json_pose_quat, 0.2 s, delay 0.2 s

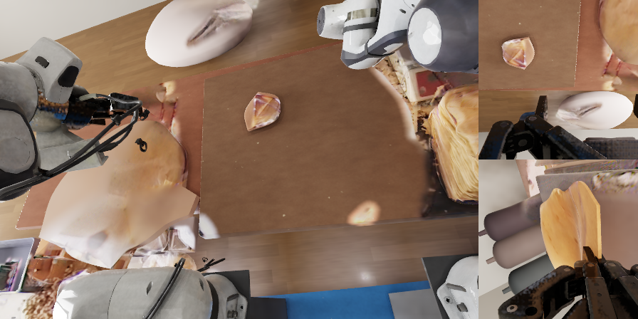R 719 -392 163, 13 -88 -45, 21 47 -86, 4. L 348 356 483, 47 -1 -88, 1 100 0, 87. Camera -3 -2 856, 46 25 -85, -3 -95 -30
{"right": {"position": [0.719, -0.392, 0.163], "rotation": [0.113, 0.058, 0.849, -0.513], "gripper": 0.004}, "left": {"position": [0.348, 0.356, 0.483], "rotation": [0.241, 0.004, 0.971, -0.002], "gripper": 0.087}}

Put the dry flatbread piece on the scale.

{"right": {"position": [0.721, -0.391, 0.152], "rotation": [0.115, 0.058, 0.848, -0.513], "gripper": 0.000}}
